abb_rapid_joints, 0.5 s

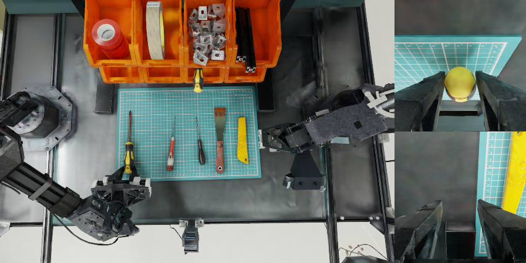R joints 23 -16 39 -1 68 -67, -92 -242 126, 3 -1 -100, -1 100 -1, 34. L joints -47 25 15 27 82 30, -164 185 35, 64 0 -77, -1 100 -1, 28. Camera -179 0 798, 17 -3 -99, -1 -100 3
T_ROB_R: MoveAbsJ [23.2,-16.5,39.2,-1.2,68.0,-66.7], vmax, fine, tool0;
T_ROB_R: g_MoveTo 33.6;
T_ROB_L: MoveAbsJ [-47.0,25.3,15.2,27.3,81.5,30.0], vmax, fine, tool0;
T_ROB_L: g_MoveTo 27.6;

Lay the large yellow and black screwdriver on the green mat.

T_ROB_R: g_MoveTo 33.8;
T_ROB_L: MoveAbsJ [-47.3,26.9,15.4,27.1,81.7,29.8], vmax, fine, tool0;
T_ROB_L: g_MoveTo 40.7;
